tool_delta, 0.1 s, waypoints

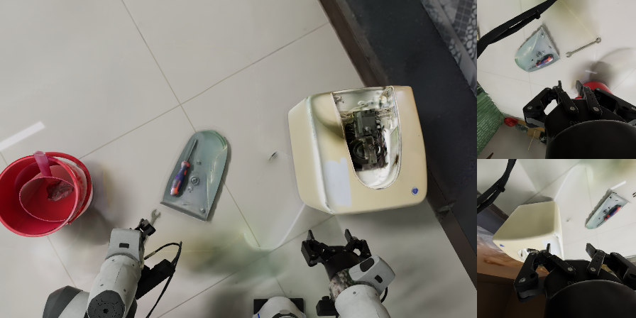R 284 931 -148, -1 88 48, -100 0 0, 88. L -204 1075 -154, -1 95 31, -78 19 -60, 40. Camera 1336, 7 100 3, 100 -7 0

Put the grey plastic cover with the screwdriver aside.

L527481538500501494501
